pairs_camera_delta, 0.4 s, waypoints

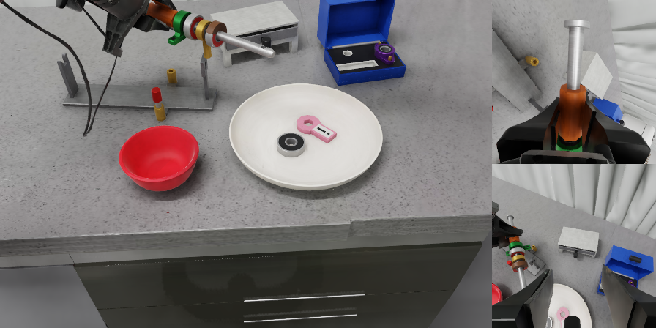R 100 -284 545, -39 -5 92, 85 -42 33, 55. L -121 -219 678, 43 7 90, 39 -92 -11, 24. Camera 480, -2 -69 -72

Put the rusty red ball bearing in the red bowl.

R: position x=-57 y=+29 z=-3 rotation rx=-0.9 ry=-7.1 rz=-5.0 grip=+1 | L: position x=-2 y=+0 z=+2 rotation rx=+0.1 ry=-0.2 rz=+0.1 grip=-24
